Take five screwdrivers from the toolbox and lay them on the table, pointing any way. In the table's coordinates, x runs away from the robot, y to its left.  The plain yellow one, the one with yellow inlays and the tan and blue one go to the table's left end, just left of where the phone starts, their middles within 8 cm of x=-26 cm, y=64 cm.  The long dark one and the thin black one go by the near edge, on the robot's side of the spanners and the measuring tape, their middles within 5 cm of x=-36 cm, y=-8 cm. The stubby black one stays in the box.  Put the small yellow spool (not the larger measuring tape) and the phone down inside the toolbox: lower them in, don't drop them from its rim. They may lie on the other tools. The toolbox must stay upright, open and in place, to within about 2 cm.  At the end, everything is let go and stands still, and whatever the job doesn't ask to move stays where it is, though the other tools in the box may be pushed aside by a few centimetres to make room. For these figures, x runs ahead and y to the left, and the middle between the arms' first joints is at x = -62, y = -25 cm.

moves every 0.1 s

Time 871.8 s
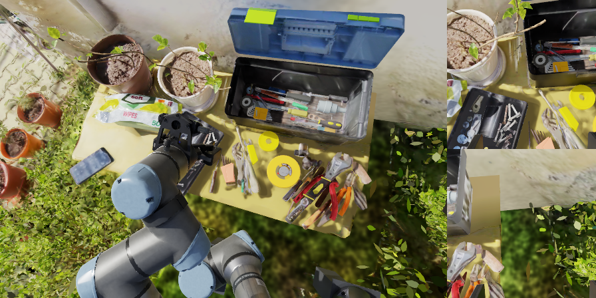C577 R617678252511588547597500477087 L463676291511587548596503473087

L510503501498495499467
L520506503496490499467
L539512506492481498467
L554517508489473497490
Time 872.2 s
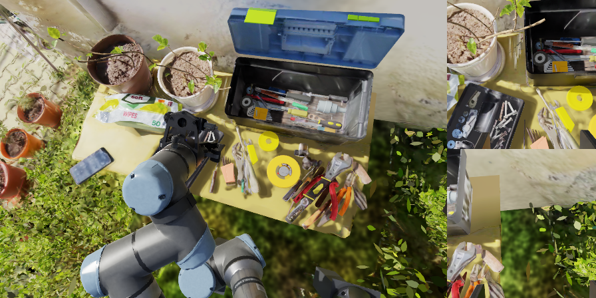C577 R617678252511588547597500477087 L468678291508589545598501481070

L572522512485464496477
L586525515483457496492
L595528520481452496500
L601531524479449496500
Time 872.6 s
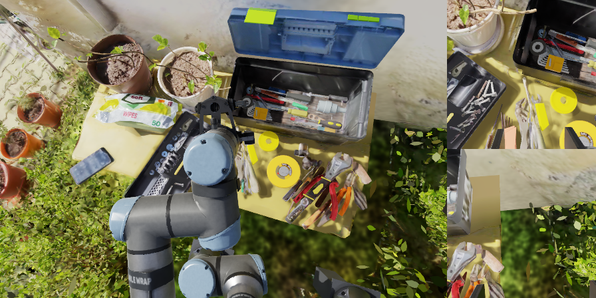C577 R617678252511588547597500477087 L483683294501593536600496507054

L605535529479446496500
L608538534478445495500
L608541541482447495500
L606542546486450494500
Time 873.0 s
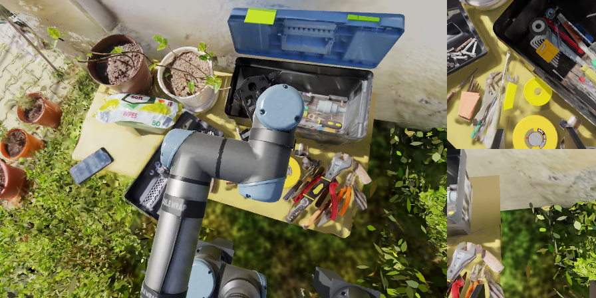C577 R617678252511588547597500477087 L509691302494599515585497553054

L600543552490454494500
L594543556493458494500
L588543561494460494500
L584543565495461494500
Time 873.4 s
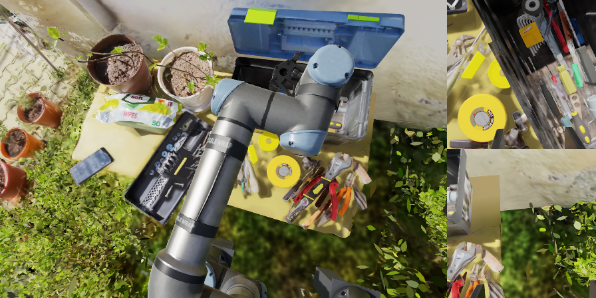C577 R617678252511588547597500477087 L532701316495600506560498580054

L576541564495464494500
L570539562496467495500
L558533552496472495500
L548528544497477496500
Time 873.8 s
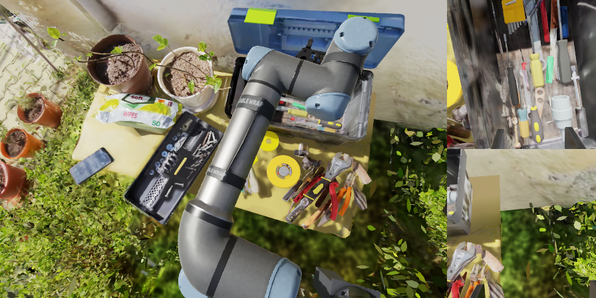C577 R617678252511588547597500477087 L549710330498600501535499594054

L533519530498484497500
L521512519499490498500
L512507510499495499500
L507504505
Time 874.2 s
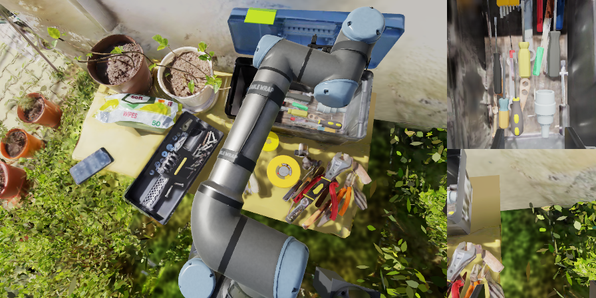C577 R617678252511588547597500477087 L555714336500600500525500597054

L504502502
L503501501
hold
hold
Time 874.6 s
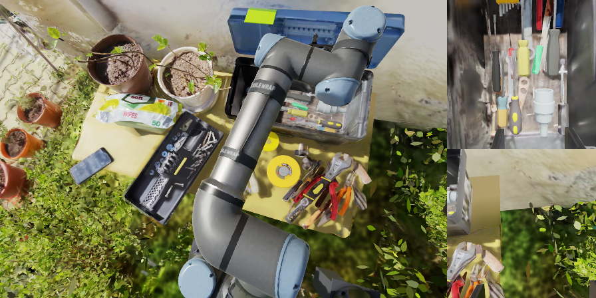C577 R617678252511588547597500477087 L556714337500600500524500597054

hold
hold
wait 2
L494507500501500501464
L490515501501500502464
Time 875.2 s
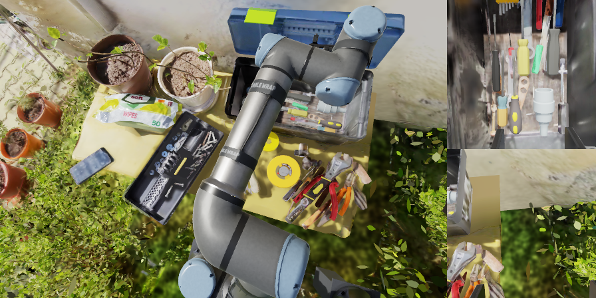C577 R617678252511588547597500477087 L556715337500600500524500597054

L481529503501500503464
L473539504502500503490
L464553506502500504474
L458564507502500505488
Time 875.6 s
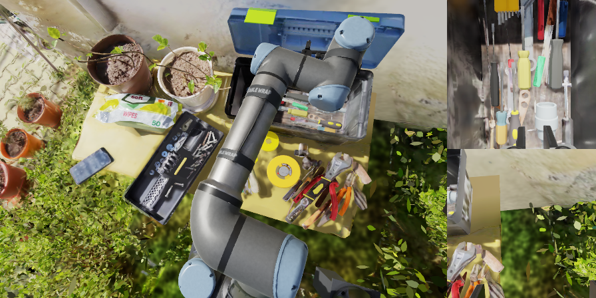C577 R617678252511588547597500477087 L550724338497600501525500597019

L453572507502500505500
L450577507502499506500
L452573507502499506500
L455569506502499505500
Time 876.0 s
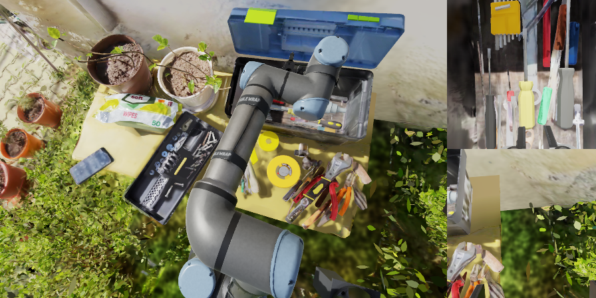C577 R617678252511588547597500477087 L539742339493600502524499597018

L462559505502500505500
L468550504502500504500
L478535503501500503500
L485522502
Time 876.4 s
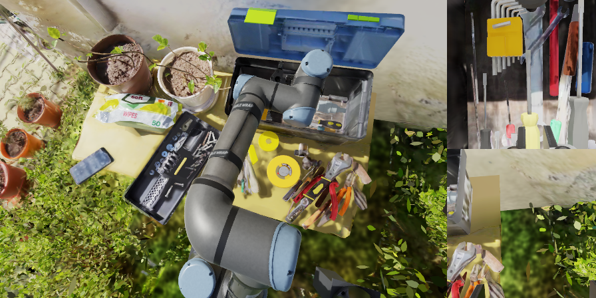C577 R617678252511588547597500477087 L532754340489599504524499597018

L491513501
L495507501
L497504500
L498502500
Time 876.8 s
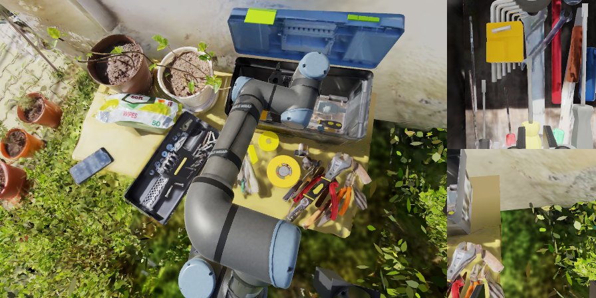C577 R617678252511588547597500477087 L530756341489599504524499597018

hold
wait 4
L499510500
L498521501
L496533502
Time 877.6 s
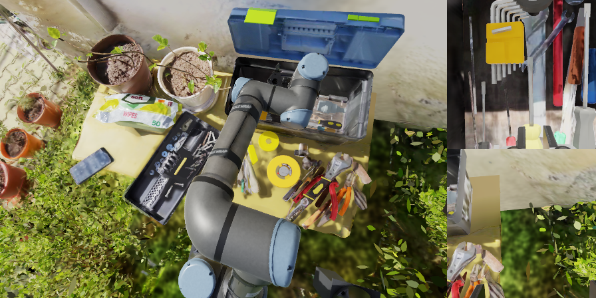C577 R617678252511588547597500477087 L529758341489599504524499597018

L495542502
L495540502
L496536501
L497530501
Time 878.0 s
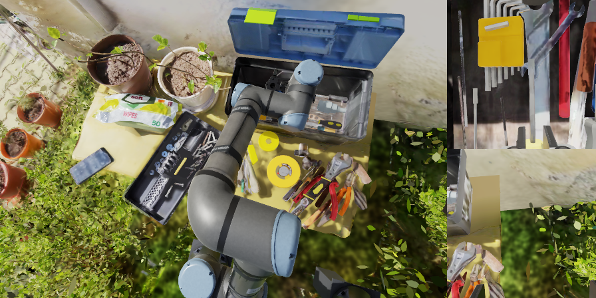C577 R617678252511588547597500477087 L528767341489599504524499597018

L497526501
L498519501
L498514501
L499509500
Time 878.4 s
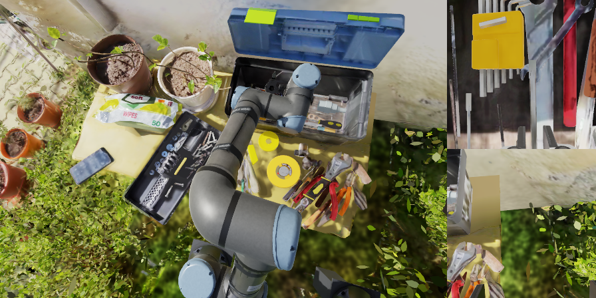C577 R617678252511588547597500477087 L528772341489599504524499597018

L500505500
L500503500501500500481
L500502500501500500481
L500501500501500500481
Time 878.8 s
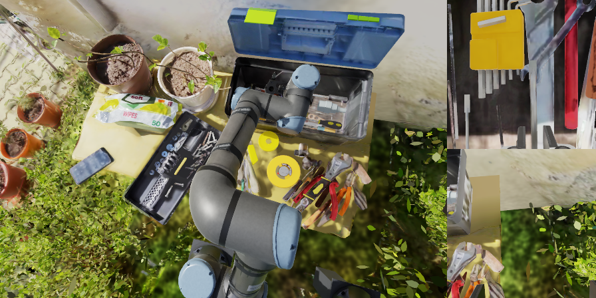C577 R617678252511588547597500477087 L528773341489599504524499597013

hold
L501492499500500500491
L502484499500500500494
L503476499500500500494
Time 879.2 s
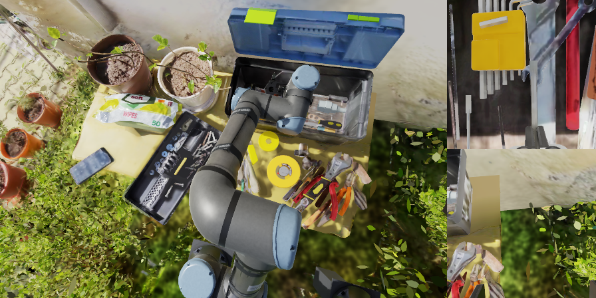C577 R617678252511588547597500477087 L527773341488599504524499597006

L504468500500500499494
L505463500
L505459499
L506458499
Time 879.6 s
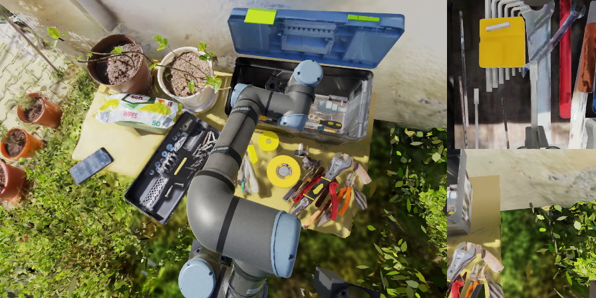C577 R617678252511588547597500477087 L528765341489599504524499597006

L505459499
L504468499
L503477500
L502486500
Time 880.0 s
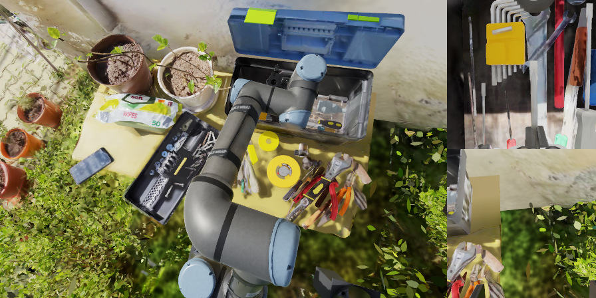C577 R617678252511588547597500477087 L529758341489599504524499597006

L502491500
L502494500
L502495501
L501496501
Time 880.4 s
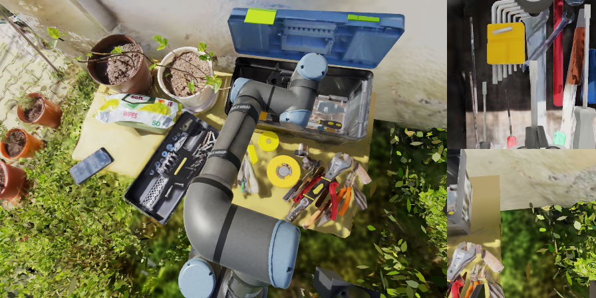C577 R617678252511588547597500477087 L529757340489599504524499597006

L501497501
hold
hold
hold
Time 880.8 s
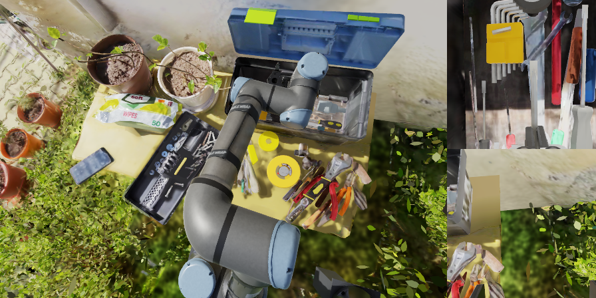C577 R617678252511588547597500477087 L530756341489599504524498597006

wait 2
L504491498
L508480497
L515459496499500499494
L522441495498500497494
L526422489498500496494
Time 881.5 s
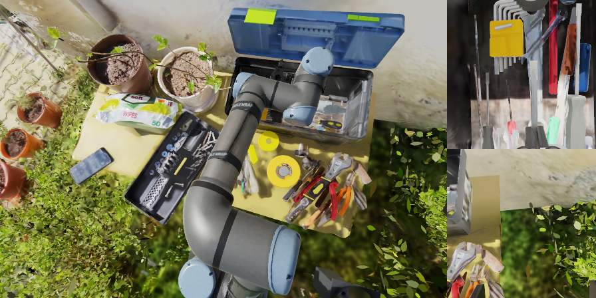C577 R617678252511588547597500477087 L532750340490599504524499597006

L528409484498500495494
L515408466498495495494
L501412449498491495494
L478433432499485495494
